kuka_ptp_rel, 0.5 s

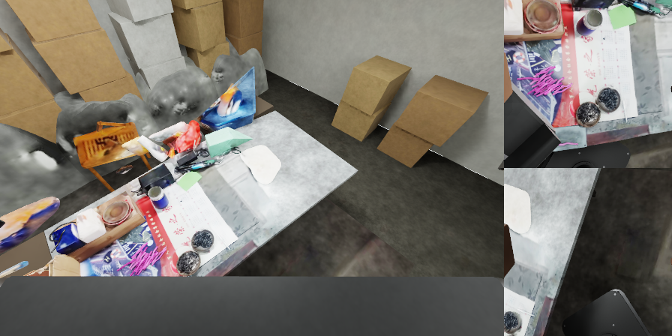R joints 88 -66 -147 87 141 52, 249 -508 739, 57 -1 -82, -51 -79 -34, 75. L joints -96 -67 -144 103 -150 140, 240 533 733, 53 2 -85, 51 -81 30, 75. Torso joints 417. Base. Camera 23 1 1049, 63 0 -78, 0 -100 0

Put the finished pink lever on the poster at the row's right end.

SET_base({forward 13.2, left 1.8, turn_left -1.08})
